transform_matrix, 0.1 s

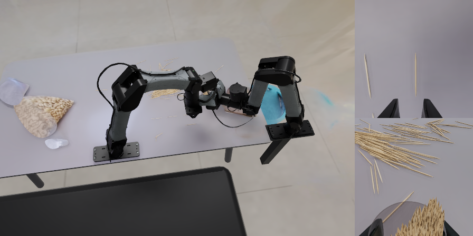R 237 -40 37, 60 76 -26, 78 -62 0, 37. L 103 43 80, -5 -9 -99, -100 0 5, 18. Camera -468 199 1037, 50 -7 -86, -14 -99 0
right matrix: 0.157 0.785 0.599 0.237 0.204 -0.620 0.758 -0.040 0.966 0.003 -0.257 0.037; gripper: 0.037
left matrix: 0.000 -0.999 -0.050 0.103 -0.996 0.005 -0.088 0.043 0.089 0.050 -0.995 0.080; gripper: 0.018

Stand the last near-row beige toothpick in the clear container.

right matrix: 0.157 0.784 0.600 0.237 0.203 -0.620 0.758 -0.040 0.967 0.003 -0.256 0.037; gripper: 0.029
left matrix: -0.012 -1.000 -0.013 0.094 -0.999 0.012 0.033 0.041 -0.033 0.014 -0.999 0.054; gripper: 0.020
